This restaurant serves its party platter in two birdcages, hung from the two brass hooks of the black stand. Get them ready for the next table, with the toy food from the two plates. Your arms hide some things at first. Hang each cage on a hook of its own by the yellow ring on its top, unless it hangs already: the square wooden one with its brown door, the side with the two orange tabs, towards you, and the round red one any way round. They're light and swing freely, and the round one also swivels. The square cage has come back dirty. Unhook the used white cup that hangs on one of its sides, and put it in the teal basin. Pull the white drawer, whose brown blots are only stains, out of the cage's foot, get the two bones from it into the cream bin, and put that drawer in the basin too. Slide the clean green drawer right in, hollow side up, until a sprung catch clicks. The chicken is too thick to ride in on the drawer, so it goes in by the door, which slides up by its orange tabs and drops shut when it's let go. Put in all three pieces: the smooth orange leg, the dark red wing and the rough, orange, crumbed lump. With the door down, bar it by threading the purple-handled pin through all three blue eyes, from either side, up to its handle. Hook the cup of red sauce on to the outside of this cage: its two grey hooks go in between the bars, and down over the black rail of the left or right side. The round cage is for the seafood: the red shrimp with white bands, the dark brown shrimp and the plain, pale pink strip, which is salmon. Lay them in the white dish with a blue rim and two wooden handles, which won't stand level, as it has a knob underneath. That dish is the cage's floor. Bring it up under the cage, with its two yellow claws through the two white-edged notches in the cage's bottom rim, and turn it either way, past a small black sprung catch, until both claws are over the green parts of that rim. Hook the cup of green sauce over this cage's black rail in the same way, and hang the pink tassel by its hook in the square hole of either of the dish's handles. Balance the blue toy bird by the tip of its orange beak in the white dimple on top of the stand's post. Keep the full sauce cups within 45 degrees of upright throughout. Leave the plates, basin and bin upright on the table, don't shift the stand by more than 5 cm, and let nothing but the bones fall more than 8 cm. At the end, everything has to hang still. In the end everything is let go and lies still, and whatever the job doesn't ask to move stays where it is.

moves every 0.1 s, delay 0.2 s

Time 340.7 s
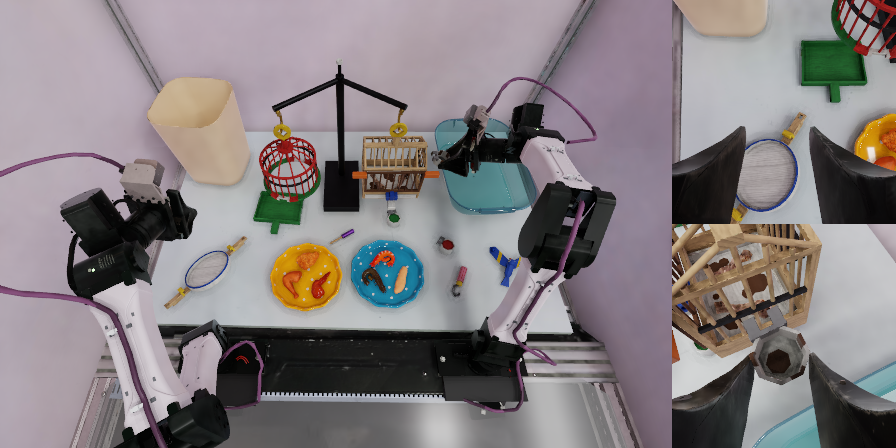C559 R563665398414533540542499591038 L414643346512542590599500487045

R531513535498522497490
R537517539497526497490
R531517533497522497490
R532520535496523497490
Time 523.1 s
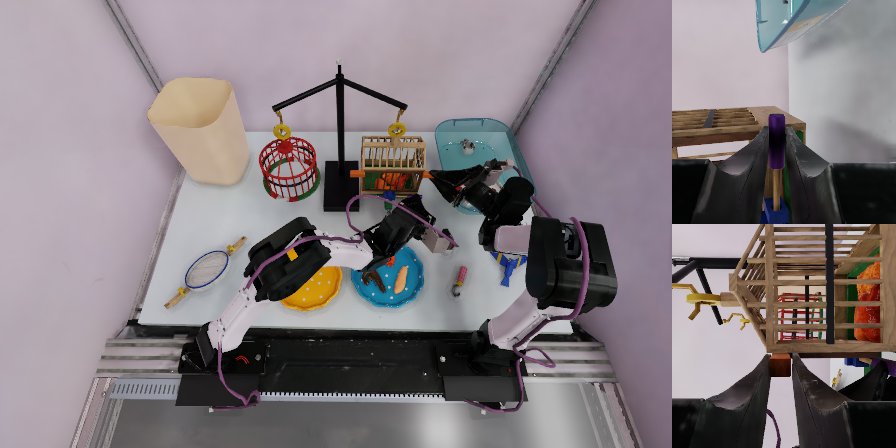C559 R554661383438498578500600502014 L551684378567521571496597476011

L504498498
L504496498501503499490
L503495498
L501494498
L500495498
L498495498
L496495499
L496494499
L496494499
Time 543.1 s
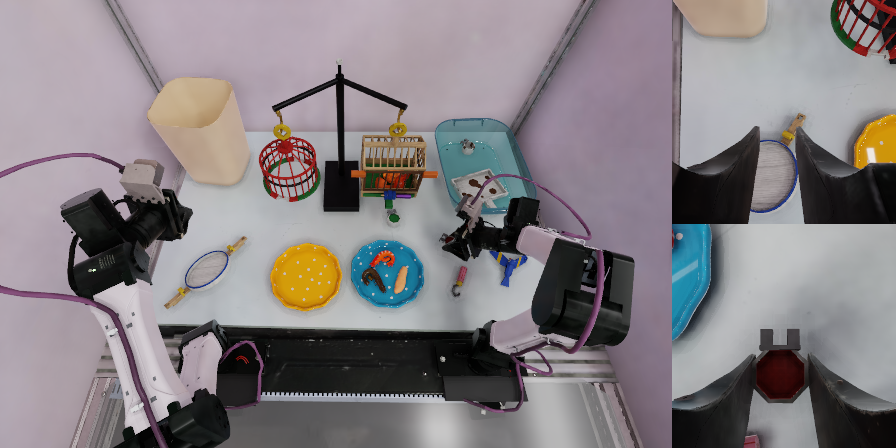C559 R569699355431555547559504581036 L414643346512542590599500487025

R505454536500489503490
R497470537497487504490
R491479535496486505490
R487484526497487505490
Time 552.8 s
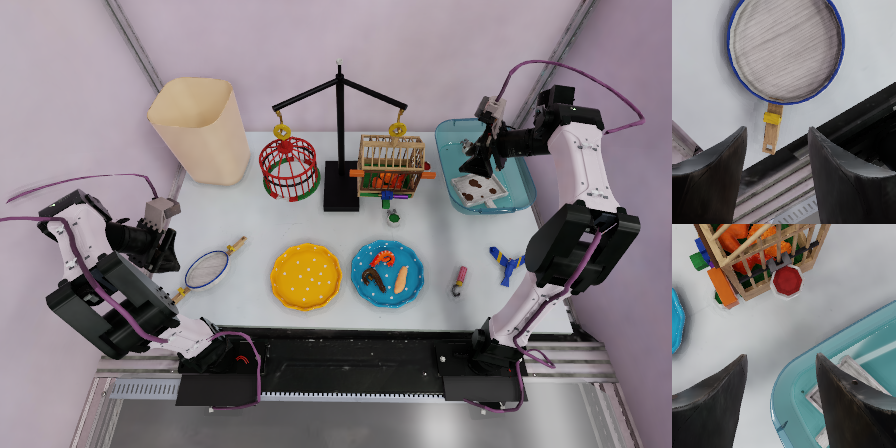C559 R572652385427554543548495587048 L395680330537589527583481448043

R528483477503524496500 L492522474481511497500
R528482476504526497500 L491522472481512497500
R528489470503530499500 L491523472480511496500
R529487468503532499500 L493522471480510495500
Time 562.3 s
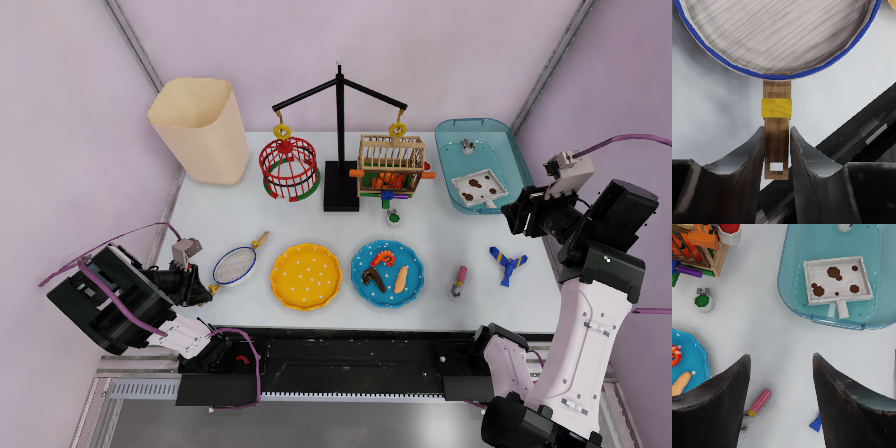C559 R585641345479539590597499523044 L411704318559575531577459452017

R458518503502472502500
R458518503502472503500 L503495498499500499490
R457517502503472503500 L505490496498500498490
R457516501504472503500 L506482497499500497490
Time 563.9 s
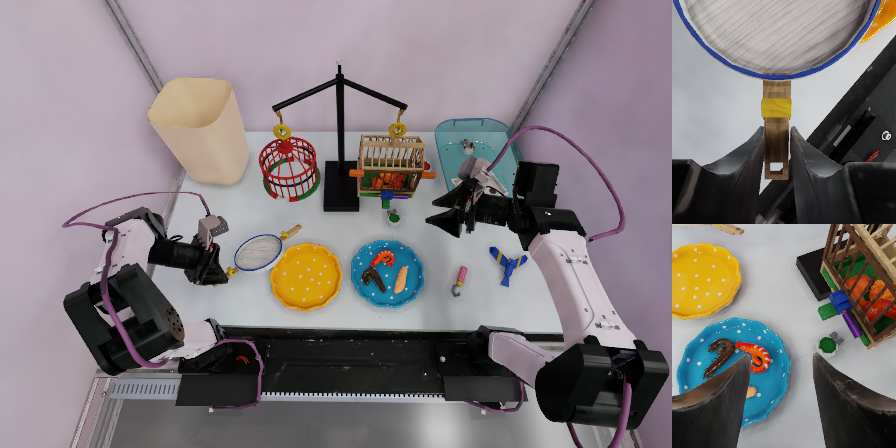C559 R545653349413529540541499591044 L427689326563576516562464430017

R476503495502484503500 L534472528513514498490
R479501495502486503500 L534472529513514497490
R481499495501488503500 L530473528513512497490
R484500494500490502500 L534474529512514497490
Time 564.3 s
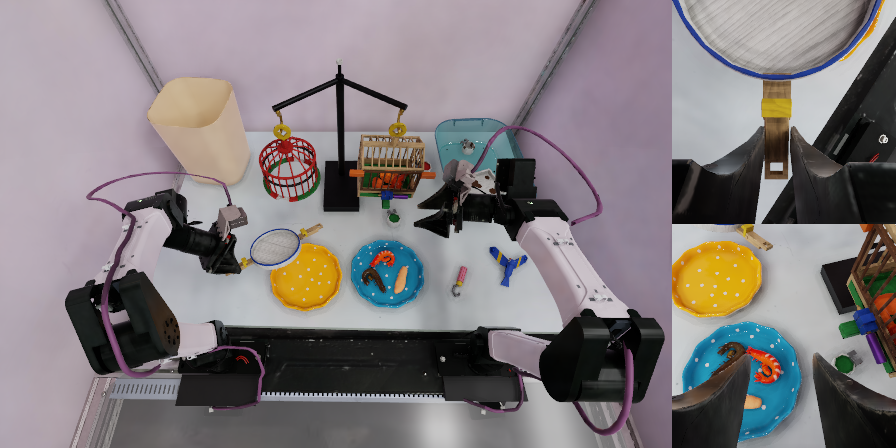C559 R539656348408528528529500596044 L435685329564576510551468420017

R487501492499491502500 L536475528511515497490
R490500492499493502500 L533477526510513497490
R491500491498494502500 L534475527511515497490
R493501490497495502500 L534475526511515497490
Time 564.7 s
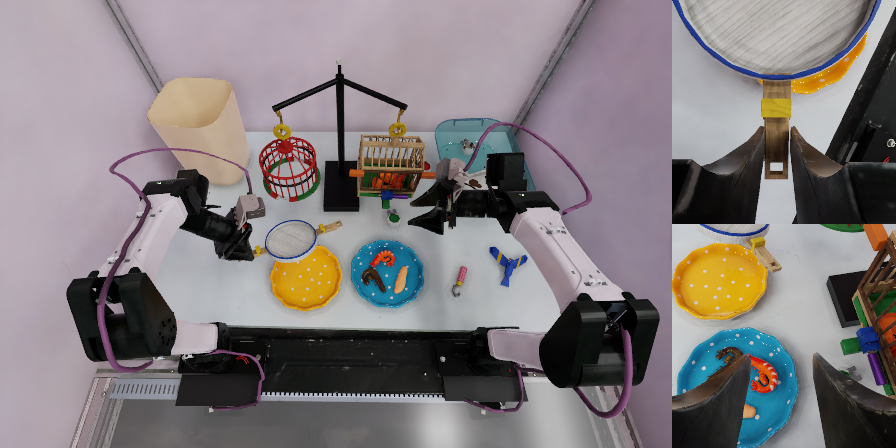C559 R535656350406527521521497598044 L445678336564576504534476409017

R493500490497496502500 L530476524510514497490
R494500490497496502500 L534476522510516497490
R494500490496496502500 L534476521509518498490
R495500491497497502500 L529478519509516498490
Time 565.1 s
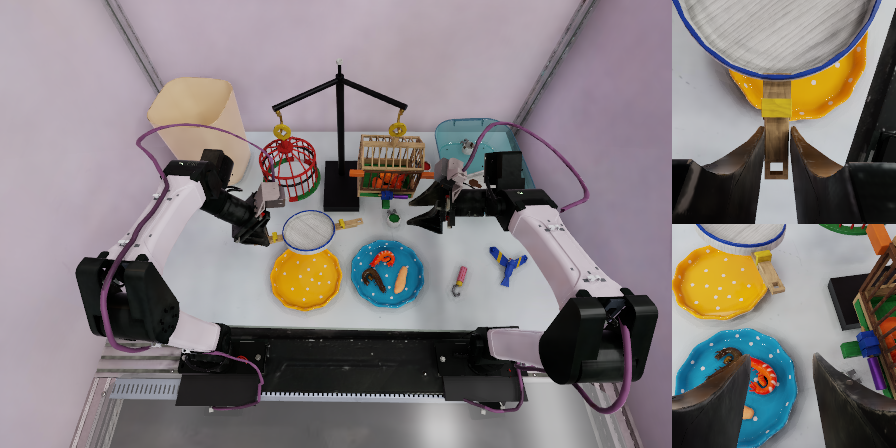C559 R535656350406527520519496598044 L455673342565576499520482404017

R497500494497498502500 L531477520510517498490
R499500497 L527479518509516499490
L527478519509515499490
L520483514508512498490
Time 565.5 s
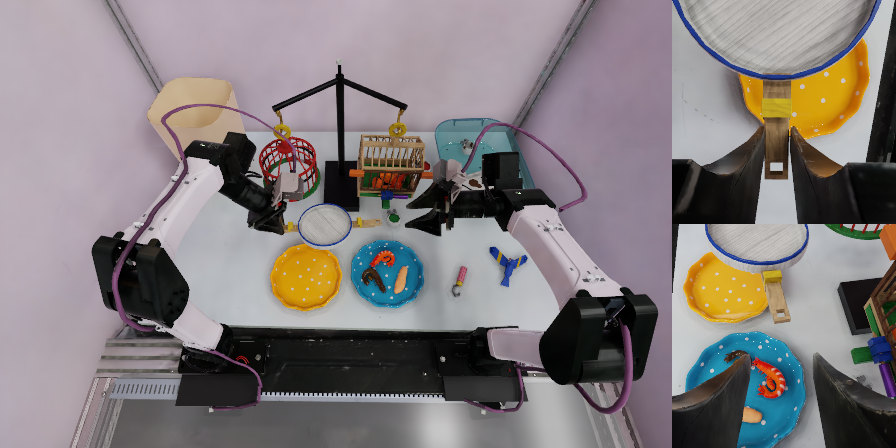C559 R533656348405526516517499599044 L464668348564576493504488401017

L515487510507509498490
L512487509506507499490
L514485513507507498490
L514486513507507498490
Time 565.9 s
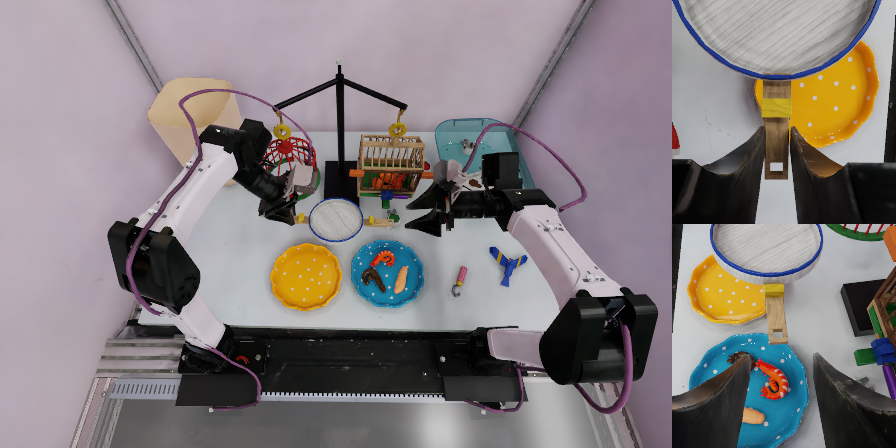C559 R533656347405525516516500599044 L471665351563577489493492401017

L511488511506506498490
L508490508506505498490
L508489508506505498490
L508489508506505498490
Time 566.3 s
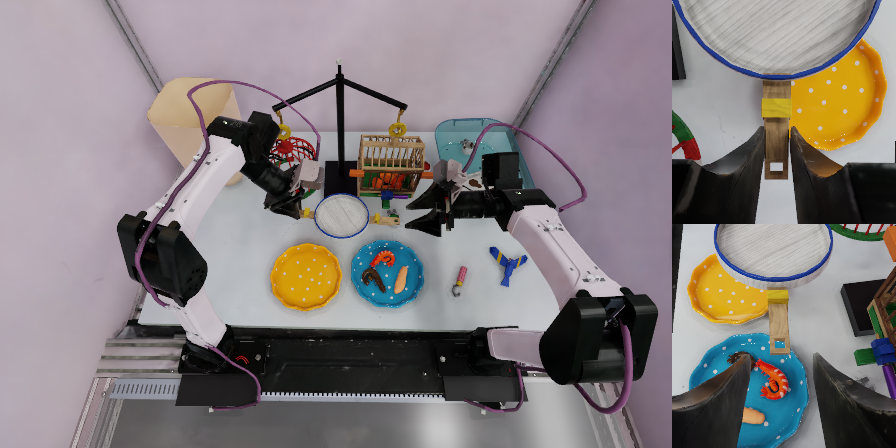C559 R533656347405525516516500599044 L474663354562577488488494401017

L509488510506505497490
L509490510506504497490
L506491508505503498490
L505492506505503498490
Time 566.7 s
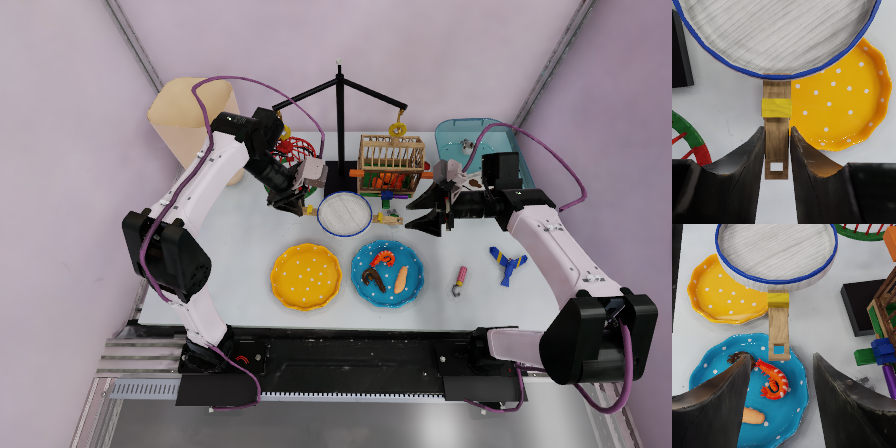C559 R533656347405525516516500599044 L476662355562578488485496401017

L504491505505502497490
L503492505505502497490
L503492505504502497490
L503492505504502497490
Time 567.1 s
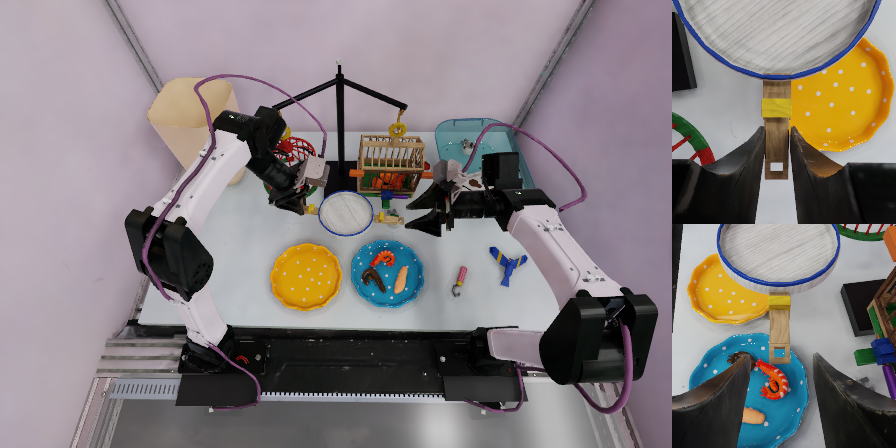C559 R533656347405525516516500599044 L476662356562578487484496401017

L503492505504502497490
L503494503503501498490
L502496502
L502498501
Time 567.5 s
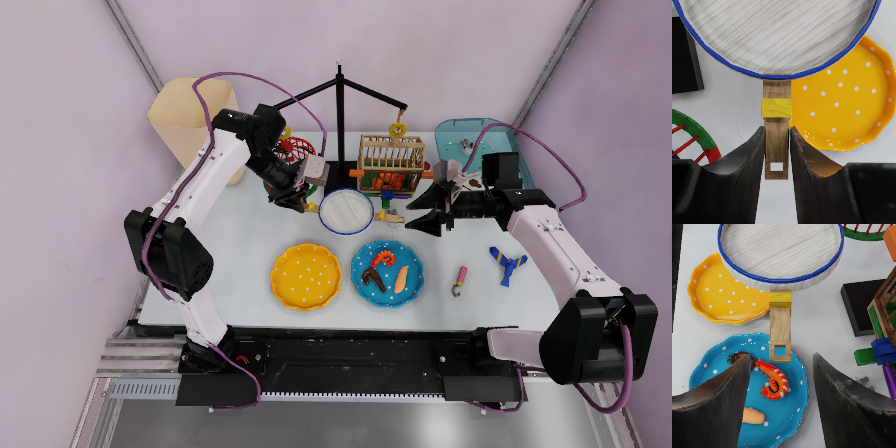C559 R533656347405525516516500599044 L477661357562577489483499401017

L502498501
L501498500
L501499500
L501498500
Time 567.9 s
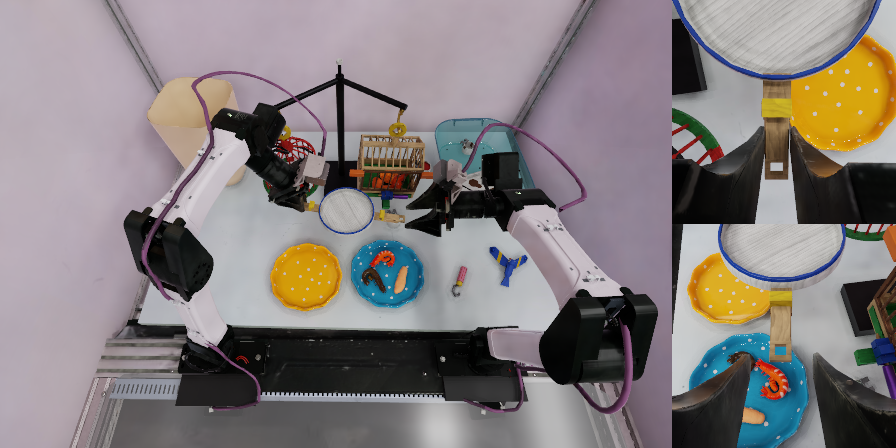C559 R533656347405525516516500599044 L477661357562577489483500402017

hold
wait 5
R497501501
R493501501
R487503502
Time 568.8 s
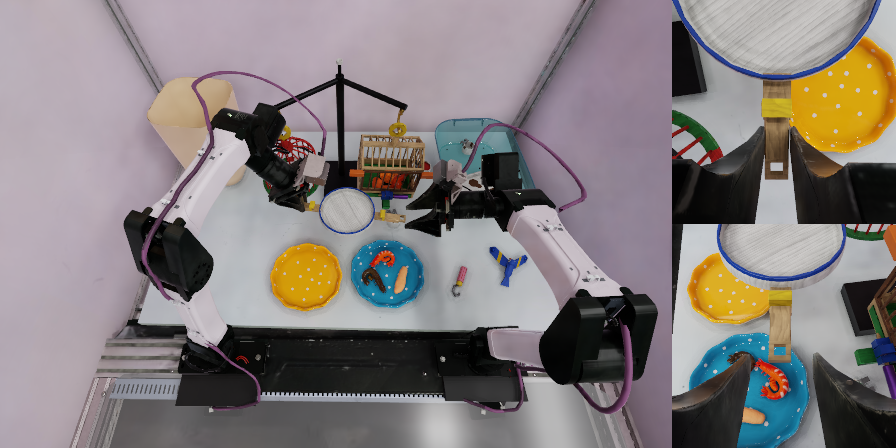C559 R533656347405525516516500599044 L477660357563577489482500402017

R483502503501501499500
R484501505502502498500
R487499507503503498500
R490497508504503498500
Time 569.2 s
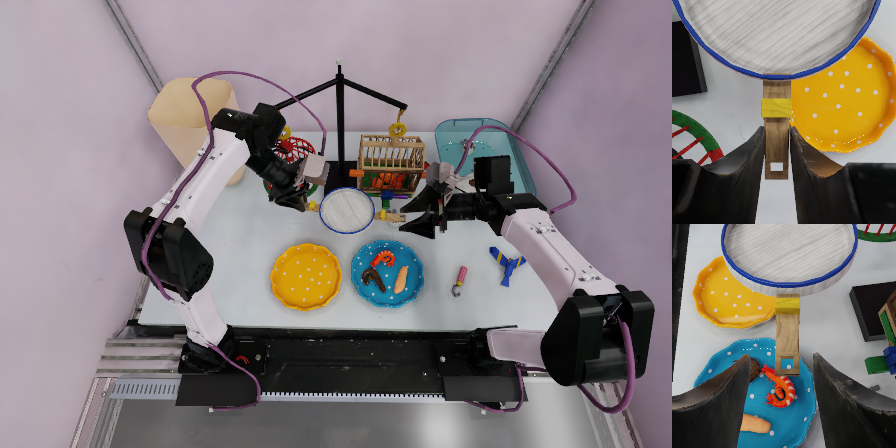C559 R529658346404525513514503599044 L477660357563577489482500402017

R491497507504503498500
R492497506503503499500
R494498506503503499500
R494498505503503499500
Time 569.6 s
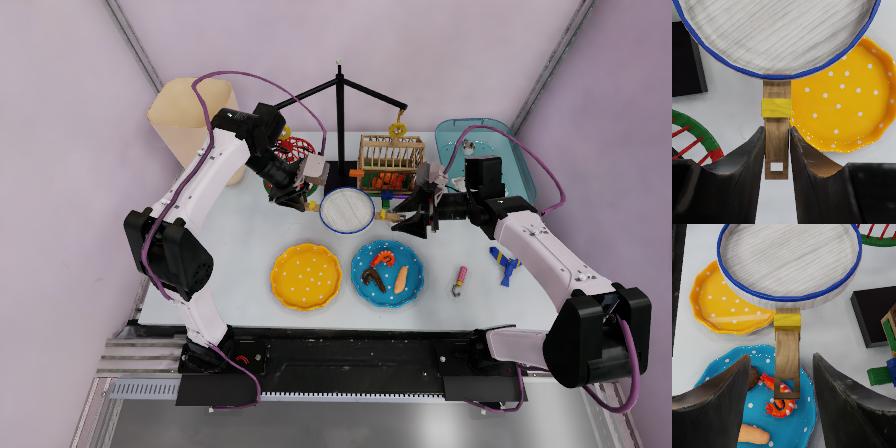C559 R525659347404526514515502599044 L477660357563577489482500402017

R494498506503503499500
R496497505503502499500
R498497505503502499500
R500497505503502499500
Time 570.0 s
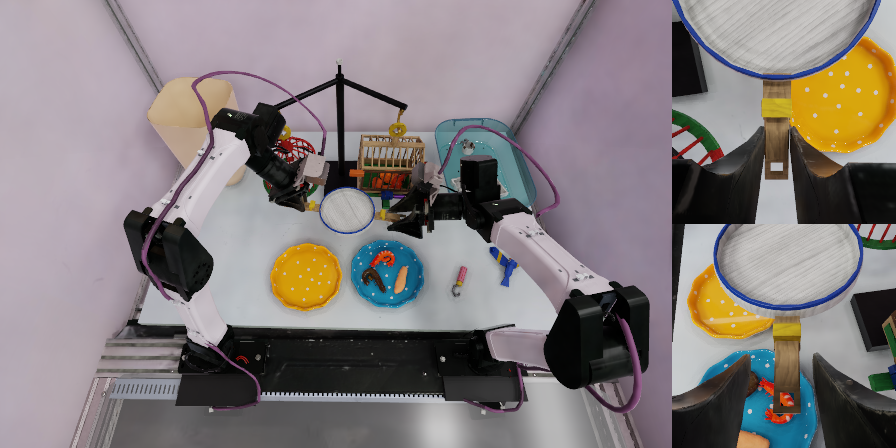C559 R523659348404526514515502599044 L477660357563577489482500402017

R500497504503502498500
R500498504503502498500
R500498504503502498500
R500497503502502499500
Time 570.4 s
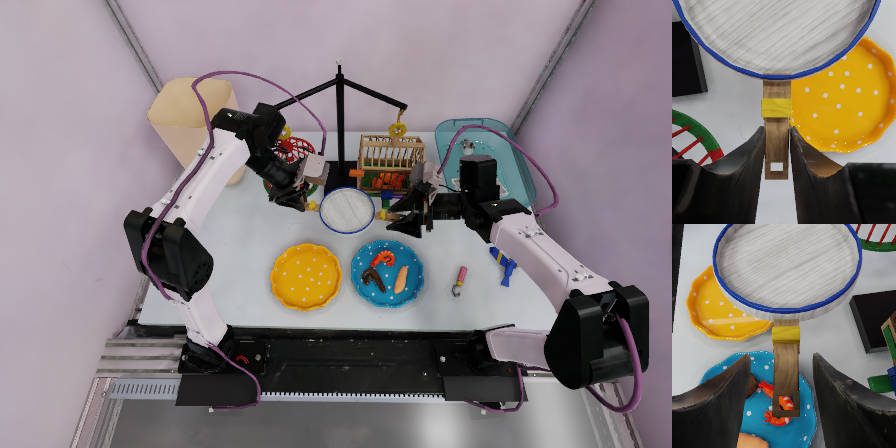C559 R523659348405526515516502599044 L477660357563577489482500402017

R500496502
R500496502
R500496501
R500496500
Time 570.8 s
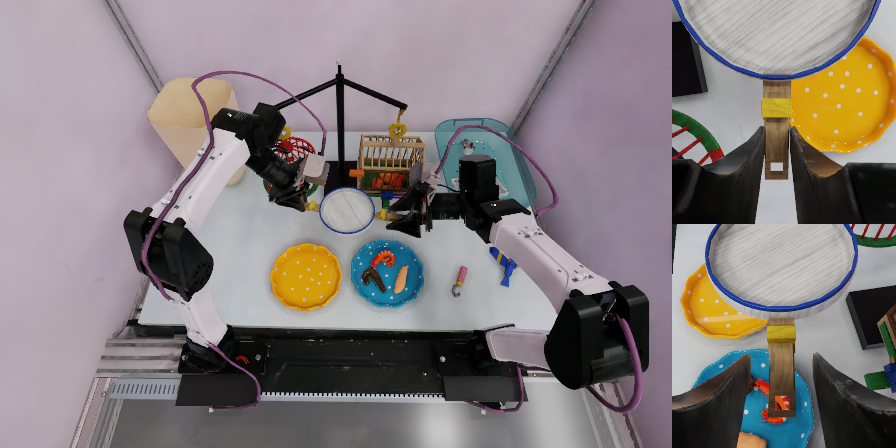C559 R523660349405527517518501598044 L477660357563577489482500402017

R500496499
R500497500
hold
hold
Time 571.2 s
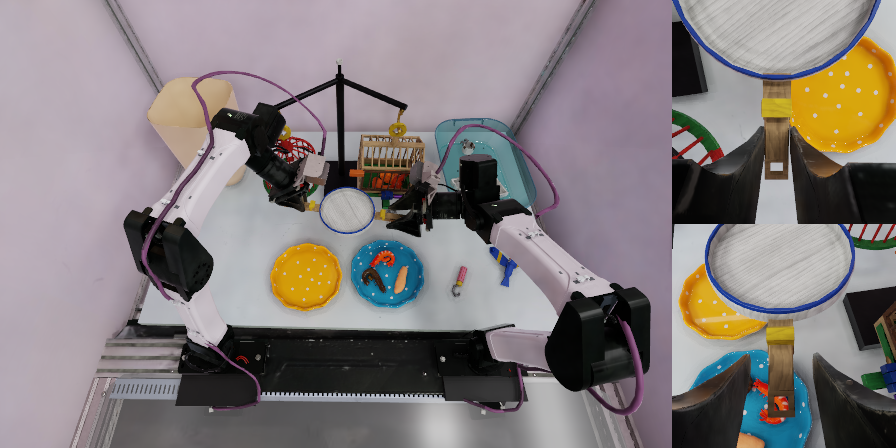C559 R523659349405527517518500598044 L477660357563577489482500402017

hold
R500500500500499500460
R500500500500499500460
R500500500500499500468
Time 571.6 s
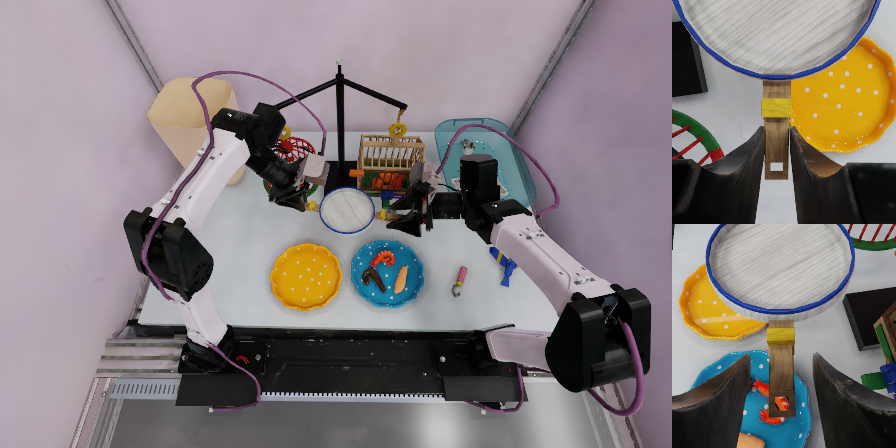C559 R523659349405527517518500598038 L477660357563577489482500402017

R500500500500499500484
R500500500500499500484
R499500500500499500484
hold
hold
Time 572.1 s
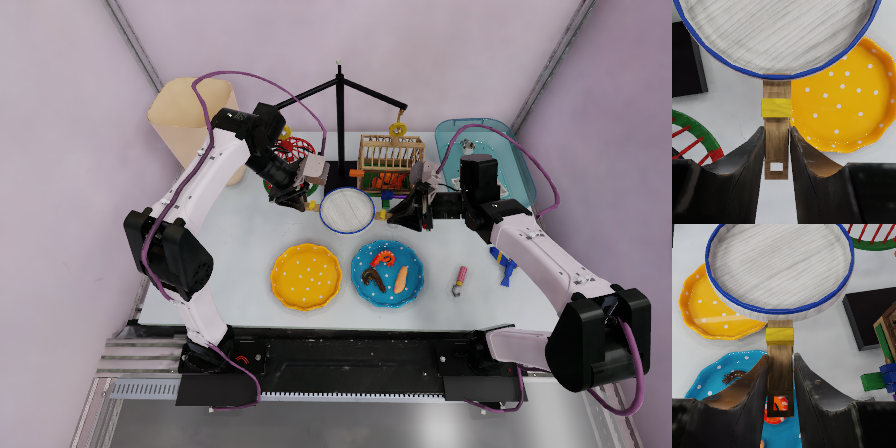C559 R523659349405527517518500598017 L477660357563577489482500402017

hold
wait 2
L500501500500500500526
L500501500500500500526
L500501500500500500524
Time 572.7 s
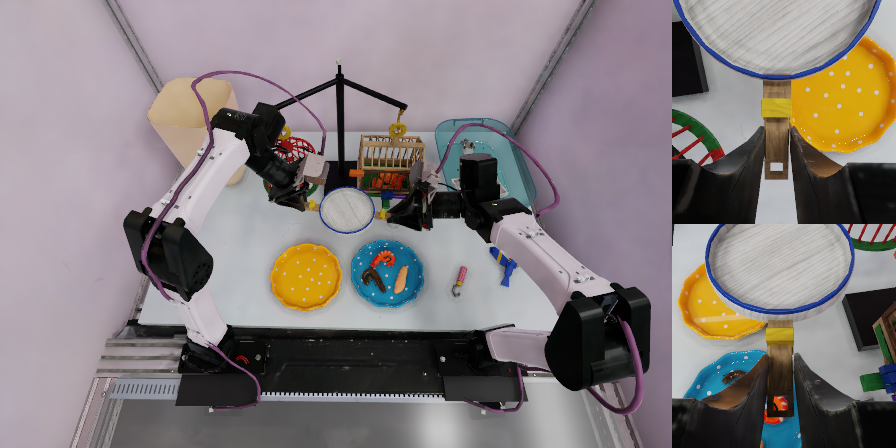C559 R523659349405527517518499598017 L477660357563577489483501402017

hold
R500498499
R500498499 L500502499
R500498499 L500502499
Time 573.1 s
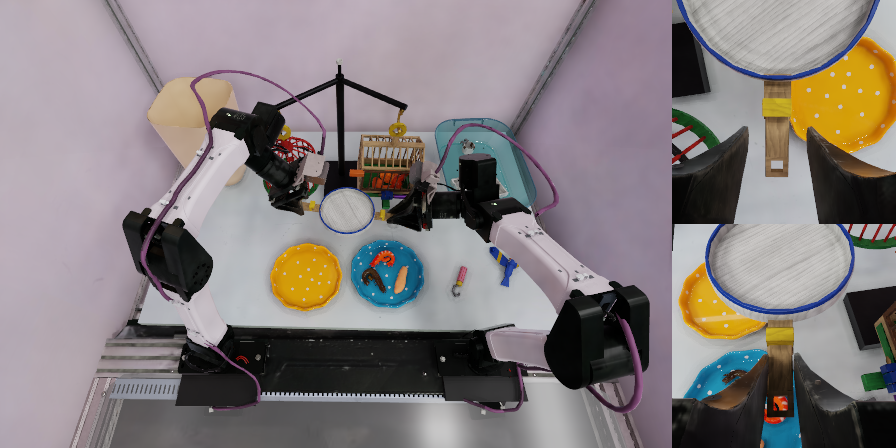C559 R523659349405527517517500598017 L477660357563577490483501402041

R500498499 L500502499
R500498499 L500502499
R500498499 L500502499
R500498499 L500502499
L495499501499498500500
L490495502499496500500
L482487504499491500500
L476479504499488500500
L475477503499488500500
L478477501499489500500
R504502495501499500490 L486486498499493501500
R509505491501497500490 L492493497498496501500
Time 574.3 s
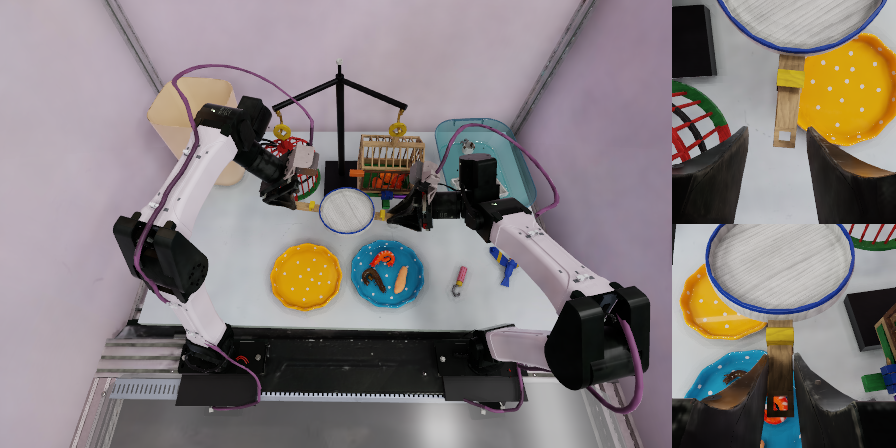C559 R523659349405527517517500599017 L472655359565576496492502400041

R518513486502496500490 L500495503501494500496
R526522482501496500490 L505495510504492498500
R534531482500499499490 L511499512505489497500
R536538480498501499490 L514504512506487496500
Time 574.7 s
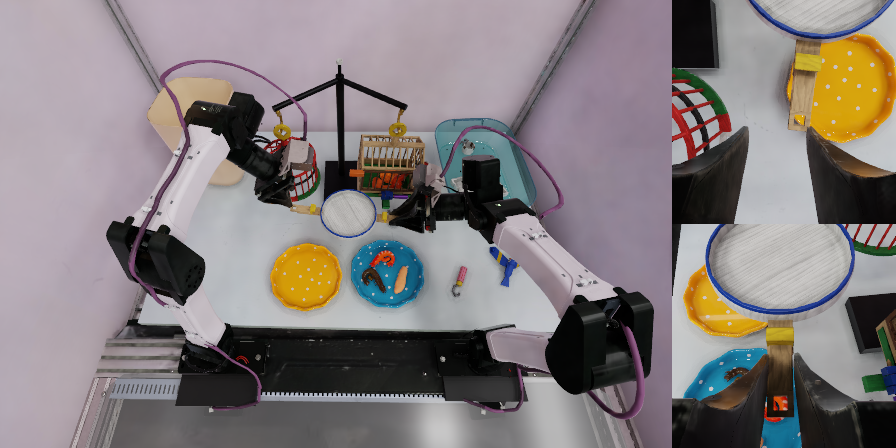C559 R525658347405526515514496599017 L471653359565576499497502400040

R531535481498501500490 L515507510505487497500
R530535482498503500490 L518511509505486497500
R530535483499504501490 L519513510505484497500
R530535484499505501490 L519515509505484497500
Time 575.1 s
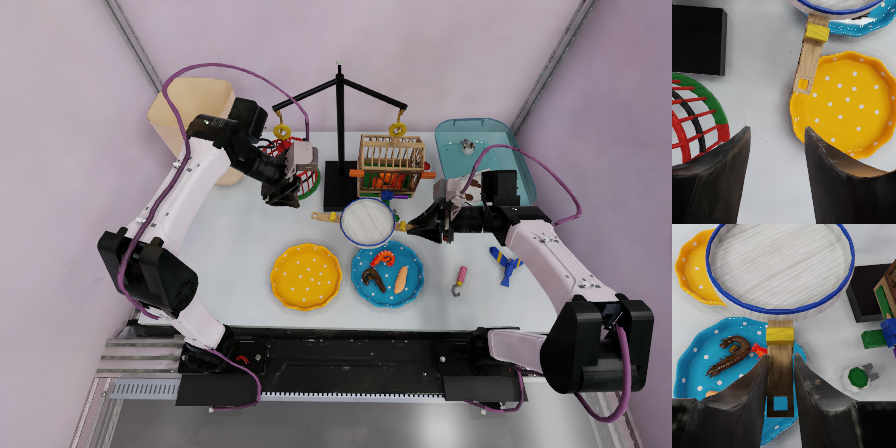C559 R536666345406527519518493598017 L475654359568573507506504400038

R531536487498506502490 L521515509505482496500
R530537490498507502490 L522514511506480495500
R528538491496507503490 L521513512507480495500
R528538493495507503490 L524514512507479494500
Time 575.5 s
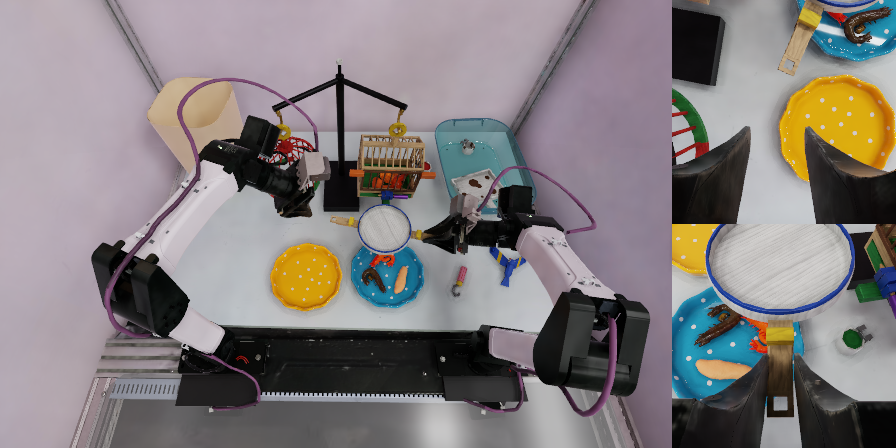C559 R547674343408528527525489596017 L481660356570570515517503402038

R528536497495507504490 L525515514507478494500
R528534499495508504490 L525516513507477493500
R528532501495509505490 L527517512507476493500
R529530503496509505490 L529517511508474491500
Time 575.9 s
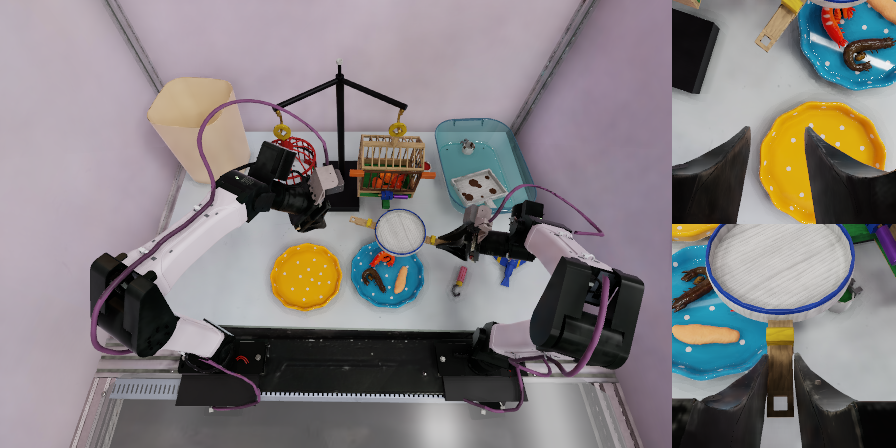C559 R558684345411529535534490594017 L488668353569568524531503405038

R526528503495508506490 L528513513508475491500
R522524504495507506490 L529513512508474490500
R519517505496506505490 L529512512508473489500
R516513505497506505490 L529514510508474490500
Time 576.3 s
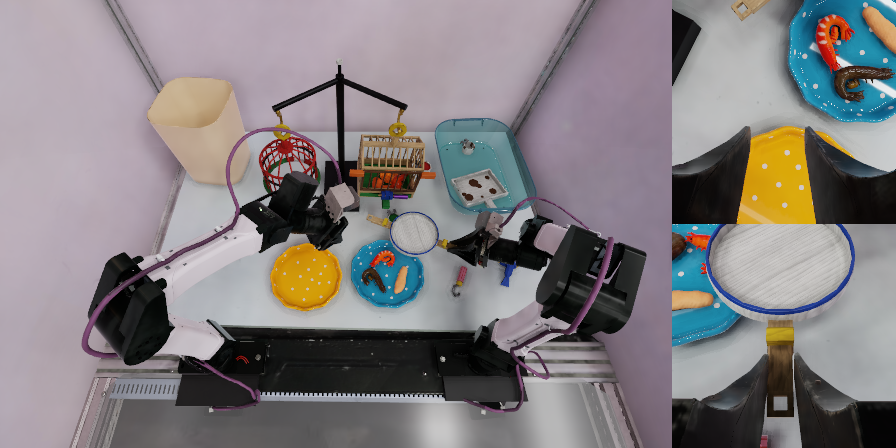C559 R568694347414529543543494590017 L497677348567565535545501411038

R512511503496505505490 L528520507506476491500
R509509501496504505490 L527524507505477493500
R506507500496503505490 L524527506504478494500
R504505499497503505490 L518521507504481495500
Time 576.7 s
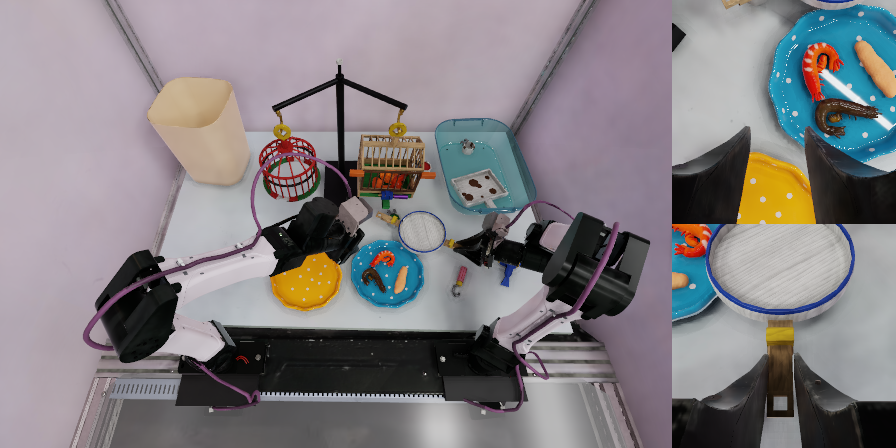C559 R573697349416528546547495588017 L505682345565560546557501418038

R501504497496502505490 L515516508504483496500
R499503496496502505490 L512513509505485496500
R498502496496502505490 L511513508505487497500
R498503495496502505490 L510514506504489499500
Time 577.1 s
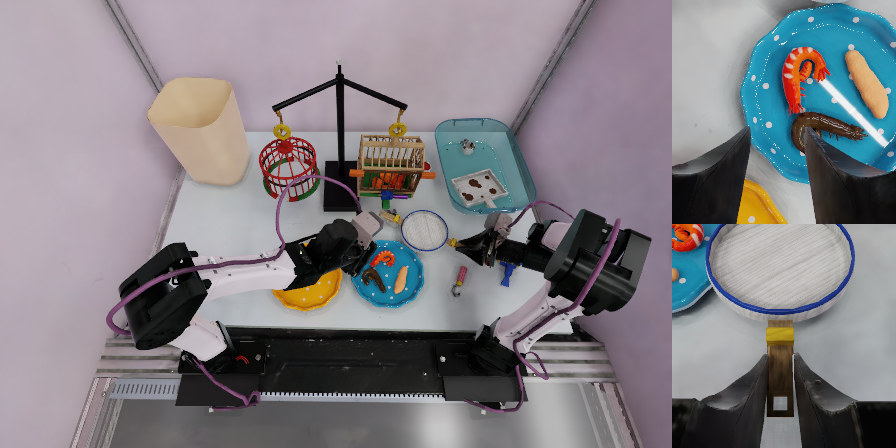C559 R575699351417528548548494587017 L512691341561559553566498425038

R498502495496502505490 L506513507504490499500
R498502495496502505490 L504510509504491499500
R497502495496501504490 L504508509504492499500
R496501495497500504490 L503508509504493500500
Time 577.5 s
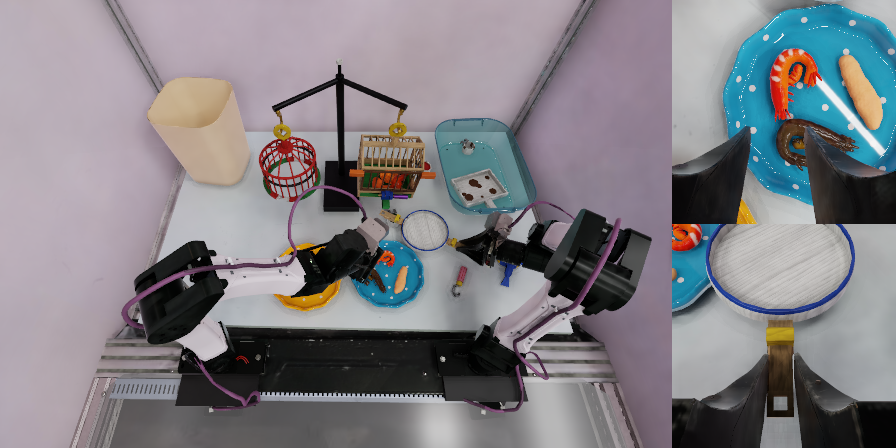C559 R575699351417528548549495587017 L516694339559558555570498428038

R496500495497500503490 L503510507503493501500
R497500496 L503511506503493501500
R499500498 L503509507504493500500
L503505509504494500500
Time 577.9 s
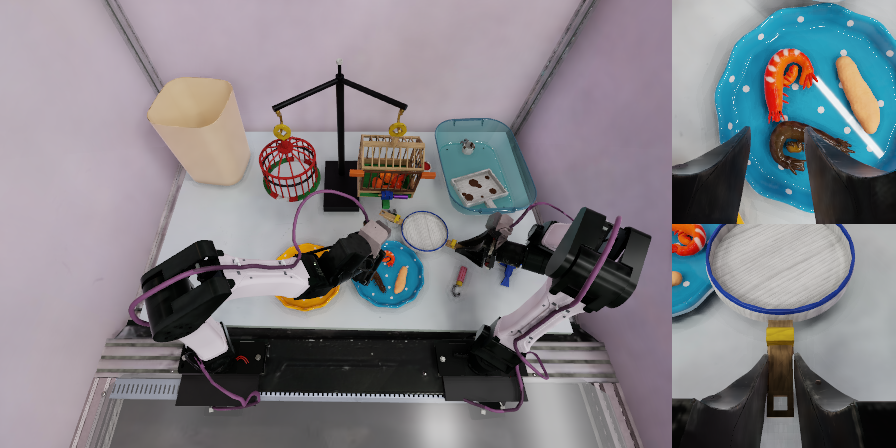C559 R575699350416526548549499587017 L517696338558559556571497429038

L501503511504494500500
L500502512504494500500
L500502512504494500500
L500502512504494500500
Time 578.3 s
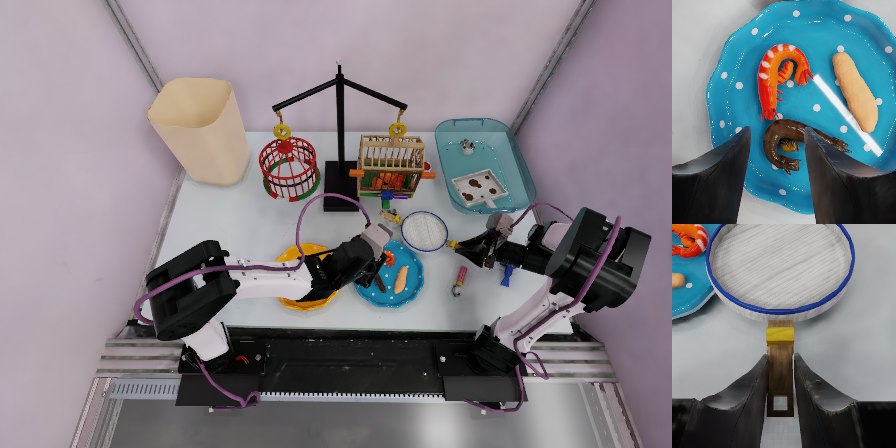C559 R574699350416526548550500587017 L518698337558559556571497430038

L500501511504495500500
L501498508503496499500
L502495506503498499500
L502495504
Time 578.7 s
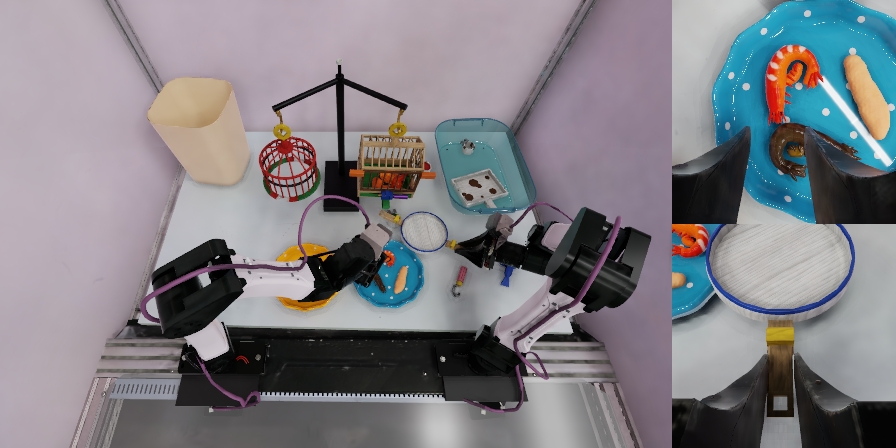C559 R574699349416526548550500587017 L517699339555559559573500432038

L502497501
L502499500
hold
hold
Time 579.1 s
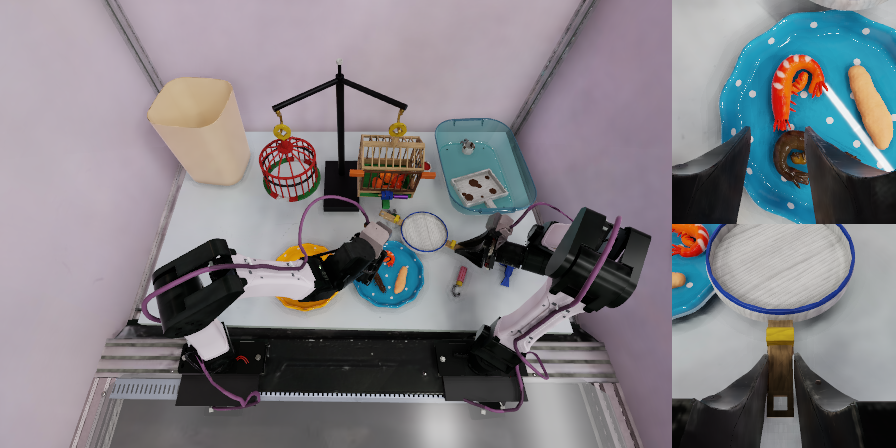C559 R574699349416526548549500587017 L517698340555557562575500434038

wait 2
L501504502499500500500
L502507505499499500500
L505512508
L507515510500498500500
L509514510
L508511510500498498500
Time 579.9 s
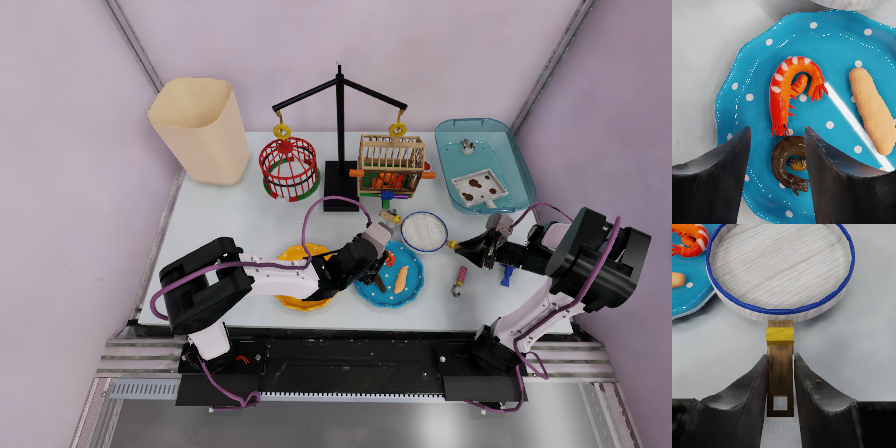C559 R574699349416526548549500587017 L519701341554557562575501434038

L506506510500497498500
L504503510501497498500
L504503510501497498500
L502504510500497498500
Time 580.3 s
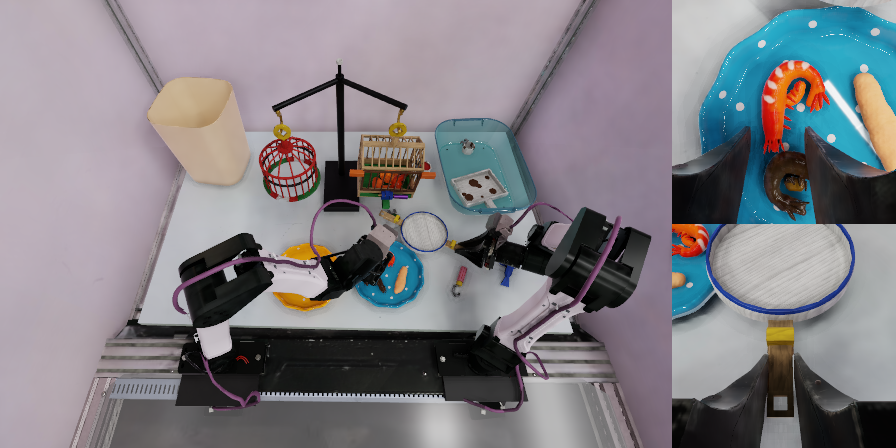C559 R574699349416526548549500587017 L521705342553558561575501434038

L501506510500497499500
L500505510
L499502509
L498500507
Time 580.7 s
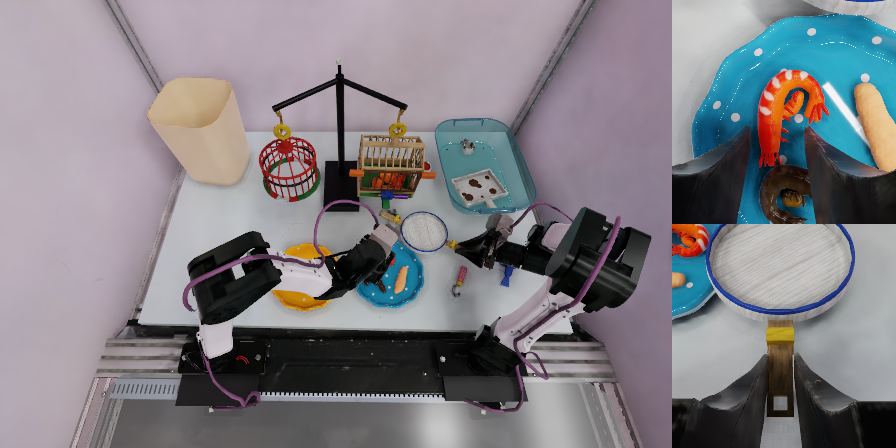C559 R574699349416526548549500587017 L523707344553558562575501434038

L497500506
L497500505
L497500505
L497500505
L497500505
L498500503
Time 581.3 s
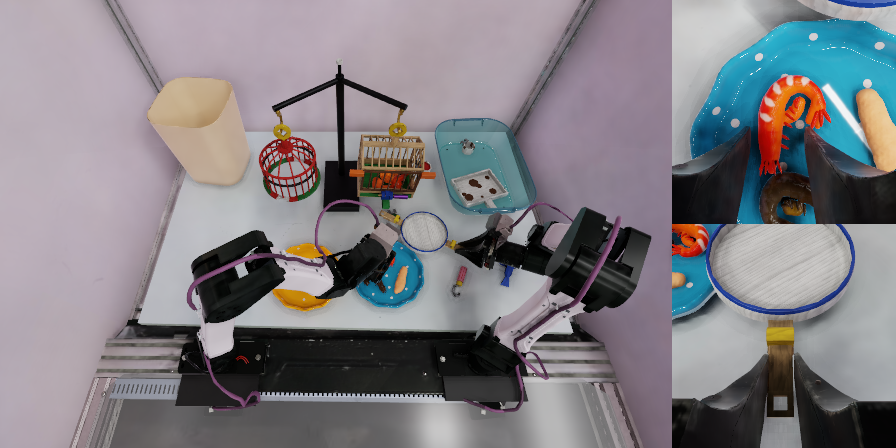C559 R574699349416526548549500587017 L523708345553557562576501435038

hold
hold
hold
hold
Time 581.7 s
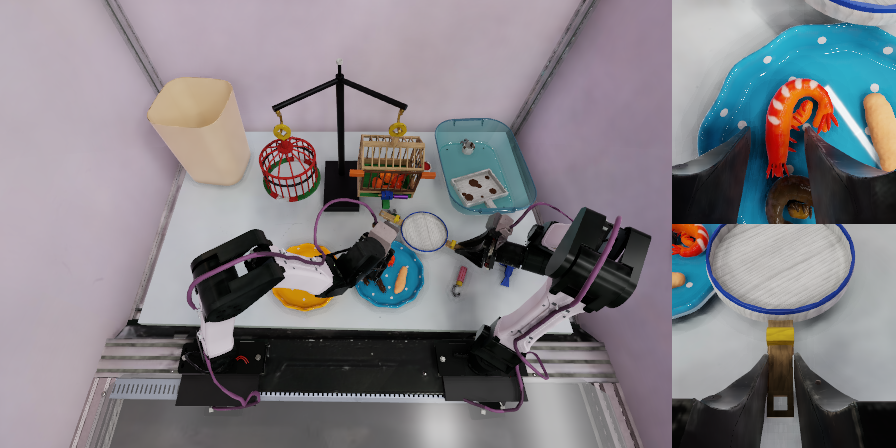C559 R574699350416526548549500587017 L523708346553557563577500436038

L500500500500500500462
L500500500500500500462
L500500500500501500475
L500500499500501500485
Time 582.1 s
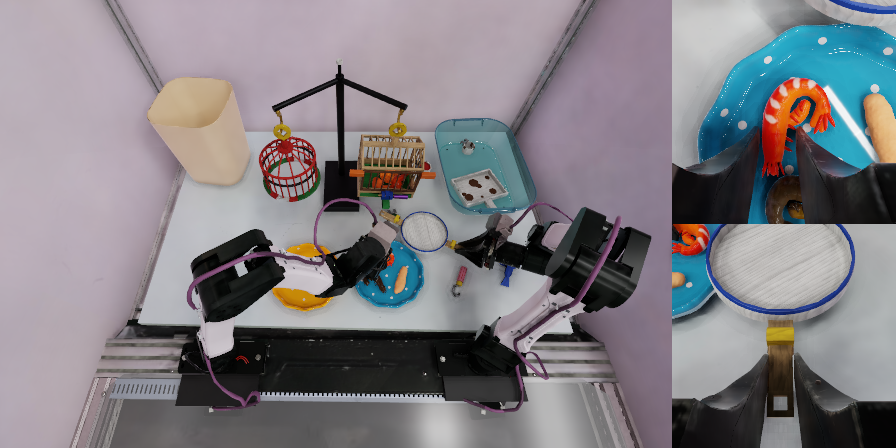C559 R574699350416526548549500587017 L523708346552557563577500436021

L500500499500501500485
L500500499500501500485
L497498498499501501490
L495496497499501502490
L492490496498500504490
L489485494497500506490
L491471496496498506490
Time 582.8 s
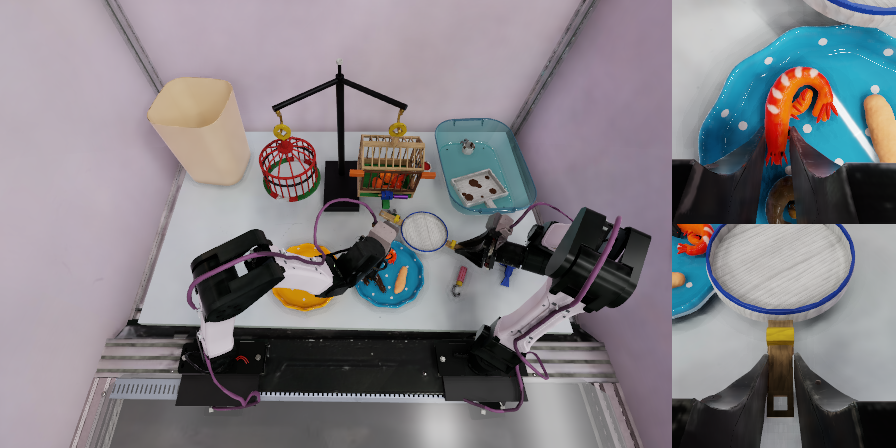C559 R574699350416526548549500587017 L523707346552557563577500436016

L495459499497496506490
L505447509499491503490
L510444516500486502490
L514456519499483502490
